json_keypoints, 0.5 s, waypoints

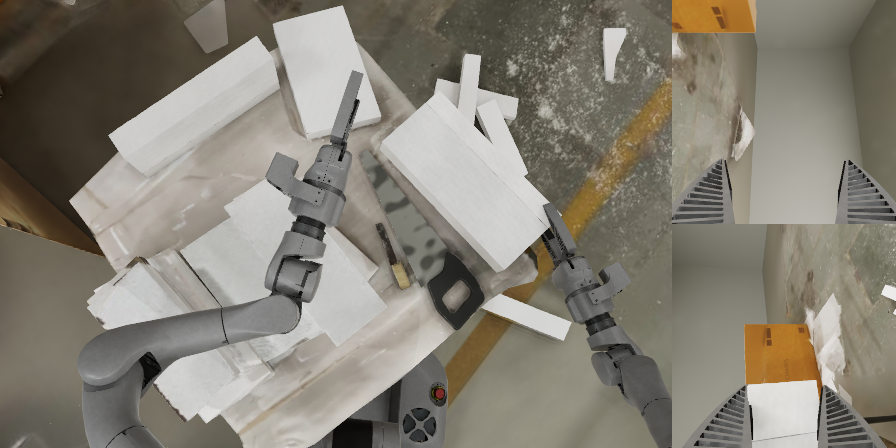R 577 -363 83, 88 41 -25, -23 -10 -97, 69. L 696 75 397, 98 -21 1, -1 0 100, 113. Camera 291 66 1442, 16 2 -99, 10 -99 0
{"right": {"points": [471.3, -412.0, 113.0, 586.9, -358.6, 126.1, 566.6, -367.5, 40.2]}, "left": {"points": [578.4, 100.2, 396.9, 695.3, 74.4, 463.7, 696.1, 74.9, 331.2]}}

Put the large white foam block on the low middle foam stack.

{"right": {"points": [454.7, -327.4, 219.9, 565.1, -274.8, 214.9, 554.9, -279.9, 168.2]}, "left": {"points": [578.4, 100.2, 396.7, 695.2, 74.4, 464.2, 696.0, 74.9, 330.5]}}
